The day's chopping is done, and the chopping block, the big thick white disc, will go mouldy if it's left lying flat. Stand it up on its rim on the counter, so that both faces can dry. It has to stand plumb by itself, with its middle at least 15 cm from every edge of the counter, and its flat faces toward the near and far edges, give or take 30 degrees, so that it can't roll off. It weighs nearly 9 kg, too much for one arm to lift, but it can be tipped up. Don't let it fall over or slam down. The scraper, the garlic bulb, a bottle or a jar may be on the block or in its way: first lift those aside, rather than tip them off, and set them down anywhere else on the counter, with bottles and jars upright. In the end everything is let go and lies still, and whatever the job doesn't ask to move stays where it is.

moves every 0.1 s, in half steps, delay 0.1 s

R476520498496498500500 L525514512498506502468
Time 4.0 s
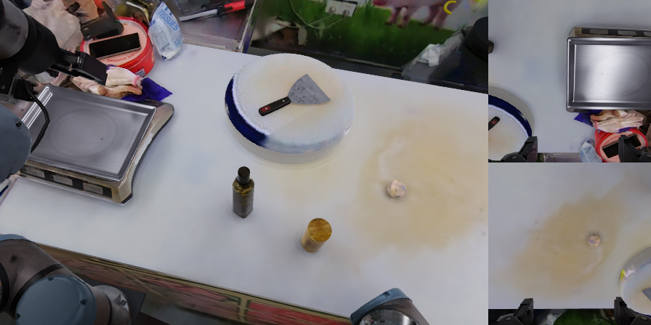C560 R630609320511588546403500523088 L431613365512589544403501524087

R453540497492494501500 L551530525494512505468
R415572494484490502500 L595554545489522507468
R383598493480486500500 L629574562485528512490
R359618492476482500500 L656588573483534514477
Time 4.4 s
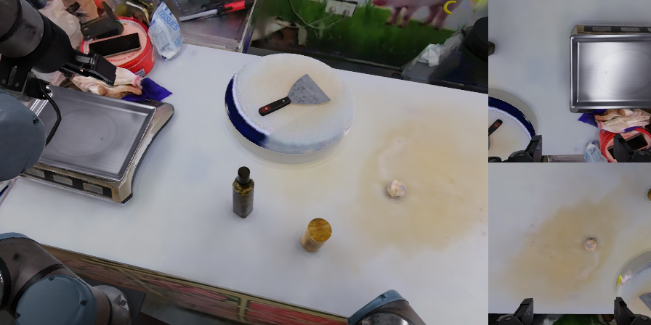C560 R625613320509589544402500521088 L436616368512590541404500528070

R344632489474480501500 L673596579481538514493
R338638488472480501500 L681600585481540514500
R334642486470480501500 L685602586481542514500
R332642486470480501500 L687604586481542514500
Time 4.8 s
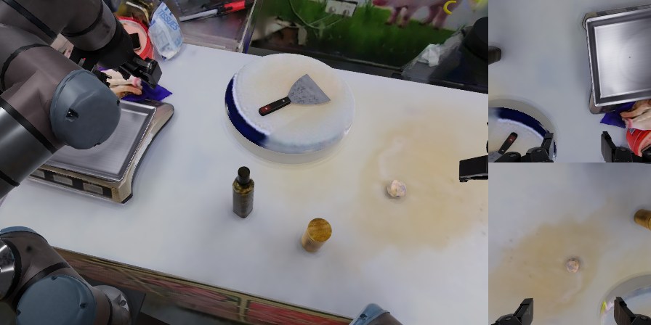C560 R607628319506594535401501513088 L456627377512594532409497542055

R332644486470478501500 L687604586479542516500
R332644486470478501500 L687606586479542516500
R330644487470478501500 L688606588479542516500
R330644487470478499500 L688606588479542516500
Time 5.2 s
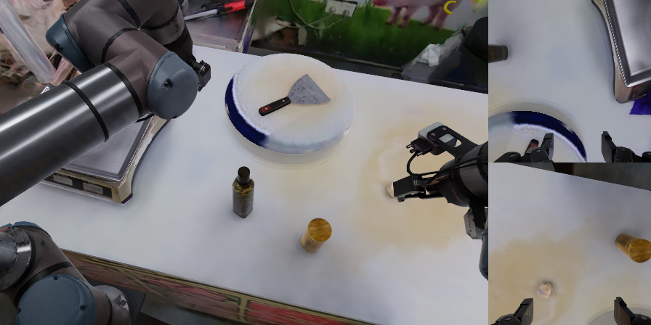C560 R587645318502597523400501504088 L478639388511597522418496557055

R330644487470478499500 L688606588479542514500
R334640486472480499500 L688606588479542514500
R338638486472480501500 L687608586479542514500
R360620488476484500500 L683606584479542516500
